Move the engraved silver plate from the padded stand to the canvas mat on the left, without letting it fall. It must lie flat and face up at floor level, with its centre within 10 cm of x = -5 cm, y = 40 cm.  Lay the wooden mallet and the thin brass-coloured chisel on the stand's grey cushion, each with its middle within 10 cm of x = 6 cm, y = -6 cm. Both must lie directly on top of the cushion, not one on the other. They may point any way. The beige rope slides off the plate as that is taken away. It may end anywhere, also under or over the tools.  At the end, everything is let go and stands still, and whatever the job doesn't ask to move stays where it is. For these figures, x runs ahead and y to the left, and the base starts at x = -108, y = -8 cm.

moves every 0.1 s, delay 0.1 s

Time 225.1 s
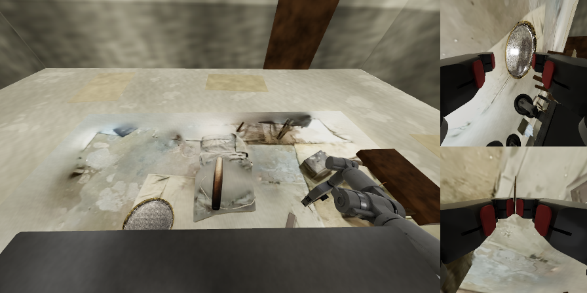C548 R659748343499600499409499459006e629611287 L363723266541565564537424554106e347613242 E500548

R500500500500500500507
R501500500500500500508
R500501499500500500506
R500500500
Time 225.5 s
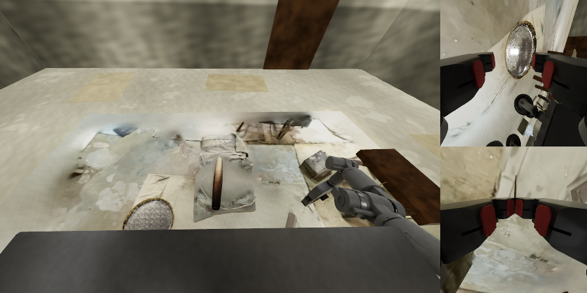C548 R659748343499600499409499459006e630611288 L363723266541565564537424554106e347613242 E500548

hold
hold
hold
hold
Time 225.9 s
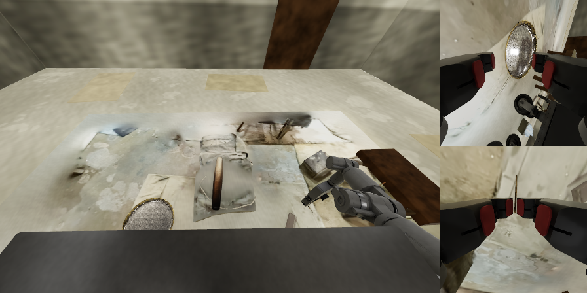C548 R659748344499600499409499459013e630611288 L363723266541565564537424554106e347613242 E500548

hold
R500501500500500500507
R500501500500500500507
R500500500500500500507
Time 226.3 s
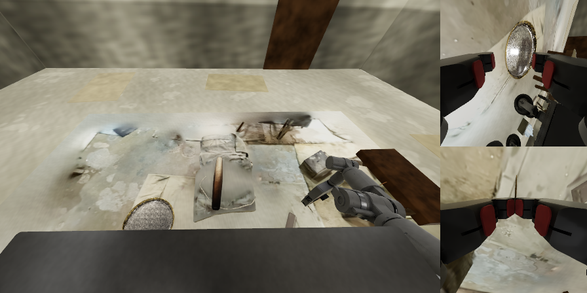C548 R659748344499600499409499459005e630611288 L363723266541565564537424554106e347613242 E500548

R500500500500500500507
hold
hold
hold
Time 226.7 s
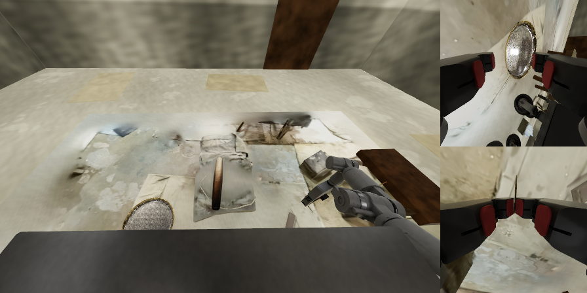C548 R659748344499600499409499459011e630611288 L363723266541565564537424554106e347613242 E500548

hold
hold
hold
hold
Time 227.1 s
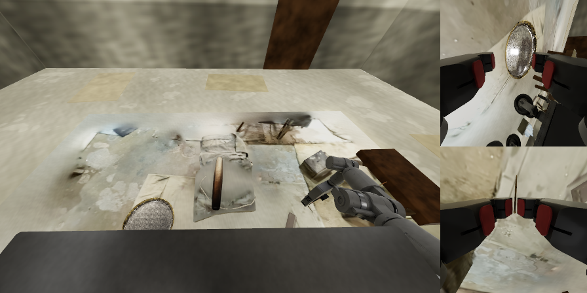C548 R659748344499600499409499459013e630611288 L363723266541565564537424554106e347613242 E500548

hold
hold
R500501500500500500507
R500501500500500500507
